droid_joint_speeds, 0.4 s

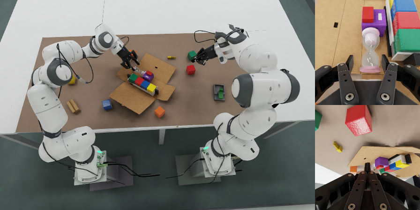R joints -62 -1 56 -129 56 118 62, 533 -286 149, 12 70 -70, -99 17 0, 0. L joints 17 47 -47 -90 -12 113 111, 578 100 48, -38 -59 -71, -83 55 -1, 57. Camera -234 -6 1111, 43 -3 -90, -5 -100 1

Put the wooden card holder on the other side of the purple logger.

[0.00, 0.00, 0.00, 0.00, 0.00, 0.00, 0.00, 1.00, 0.52, -0.88, -0.11, -0.64, -0.32, 0.37, -0.39, 0.23]
